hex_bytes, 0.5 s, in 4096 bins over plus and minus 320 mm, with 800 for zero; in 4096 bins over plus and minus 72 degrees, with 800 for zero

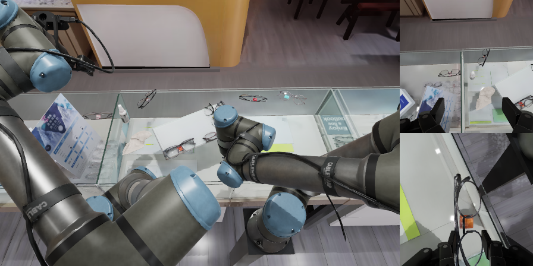R 132 873 445, 19 98 -7, -37 0 -93, 43. L -380 496 570, 0 87 49, 100 0 0, 88. Camera 916, 0 82 57, 100 0 0

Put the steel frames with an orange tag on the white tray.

80E7FD79C800800800F8D800800800800800800000
